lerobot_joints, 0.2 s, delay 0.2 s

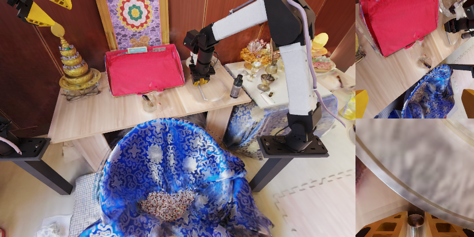R joints 42 123 88 -44 6 31, 343 -182 13, 20 5 -98, 17 -99 -1, 15. L joints -37 77 98 -75 15 -34, 221 249 337, 32 -55 -77, -22 -84 50, 90. Camera -315 -68 500, 67 -2 -75, -2 -100 1
{"right_j1.pos": 41.5, "right_j2.pos": 123.3, "right_j3.pos": 88.3, "right_j4.pos": -44.4, "right_j5.pos": 6.1, "right_j6.pos": 31.3, "right_grip.pos": 16, "left_j1.pos": -36.7, "left_j2.pos": 76.5, "left_j3.pos": 98.2, "left_j4.pos": -74.9, "left_j5.pos": 14.7, "left_j6.pos": -33.7, "left_grip.pos": 96}

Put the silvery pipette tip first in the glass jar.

{"right_j1.pos": 42.5, "right_j2.pos": 119.0, "right_j3.pos": 90.8, "right_j4.pos": -48.4, "right_j5.pos": 5.9, "right_j6.pos": 31.3, "right_grip.pos": 0, "left_j1.pos": -36.7, "left_j2.pos": 76.5, "left_j3.pos": 98.2, "left_j4.pos": -74.9, "left_j5.pos": 14.7, "left_j6.pos": -33.7, "left_grip.pos": 97}
